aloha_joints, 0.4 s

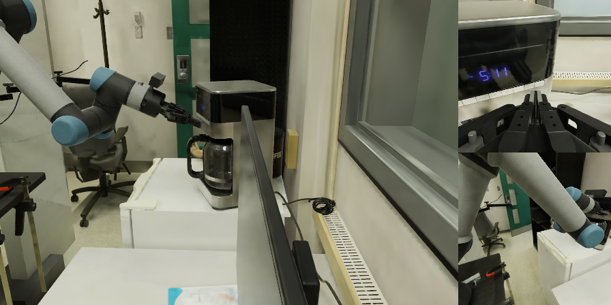R joints -193 -56 102 -201 -79 -5, 794 3 269, 91 -1 -42, -1 -100 0, 1. Camera 875 -1031 522, 1 95 -32, 100 -1 1
[-3.369, -0.970, 1.778, -3.511, -1.374, -0.093, 0.02]

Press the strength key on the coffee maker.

[-3.366, -0.962, 1.769, -3.506, -1.377, -0.092, 0.00]
